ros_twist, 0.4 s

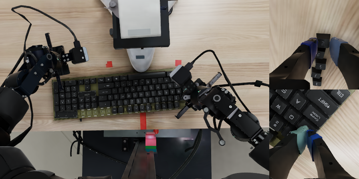R 198 -134 39, 20 18 -96, 70 -71 2, 0. L 294 250 17, 13 1 -99, -97 -21 -13, 16. Camera 147 -7 853, 7 4 -100, -1 -100 -4

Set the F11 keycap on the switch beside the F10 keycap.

right_twist: {linear: {x: 0.000, y: 0.000, z: 0.000}, angular: {x: 0.00, y: 0.00, z: 0.00}}
right_gripper: {position: 0.000}
left_twist: {linear: {x: -0.034, y: -0.019, z: 0.085}, angular: {x: -0.01, y: -0.01, z: 0.01}}
left_gripper: {position: 0.011}
